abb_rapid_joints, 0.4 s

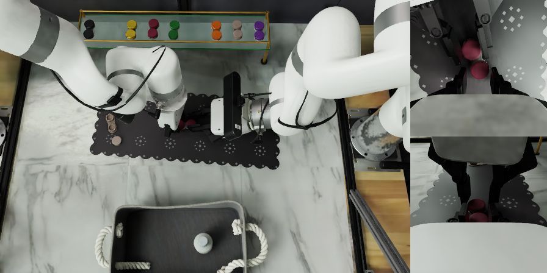R joints -8 24 -29 172 65 181, 43 -39 25, 1 94 -34, 100 -1 0, 27. L joints 6 25 -63 -5 36 204, 44 7 22, 0 0 -100, -97 25 0, 36. Camera -340 -81 978, 34 1 -94, 1 -100 -1
T_ROB_R: MoveAbsJ [-7.6,24.1,-29.1,172.1,65.1,180.6], vmax, fine, tool0;
T_ROB_R: g_MoveTo 27.1;
T_ROB_L: MoveAbsJ [6.2,25.2,-63.3,-4.7,36.2,204.3], vmax, fine, tool0;
T_ROB_L: g_MoveTo 36.2;

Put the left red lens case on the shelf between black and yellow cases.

T_ROB_R: g_MoveTo 19.5;
T_ROB_L: MoveAbsJ [4.6,24.2,-61.5,-2.5,34.0,157.0], vmax, fine, tool0;
T_ROB_L: g_MoveTo 35.3;
